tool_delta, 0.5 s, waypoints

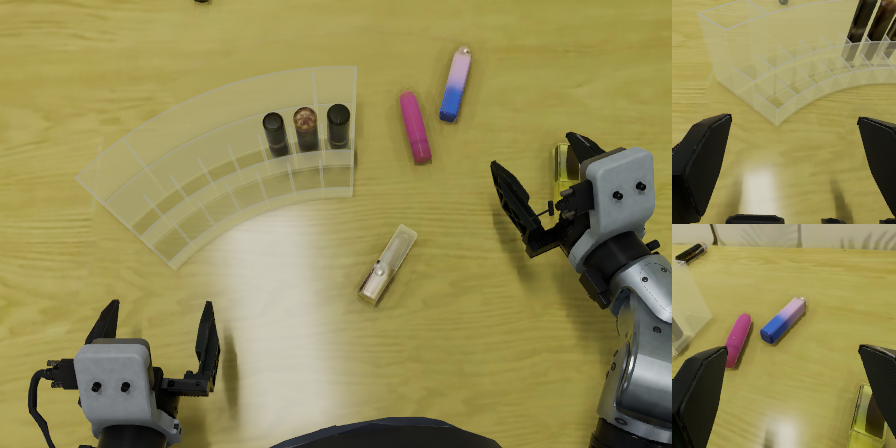R 177 621 227, -40 31 86, 91 13 38, 72. L -146 627 90, 6 37 93, 100 -5 -4, 74. Camera 708, 0 97 26, 100 0 0

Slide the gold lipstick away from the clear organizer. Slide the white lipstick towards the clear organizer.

R482538499469474522479 L498574538464477512482
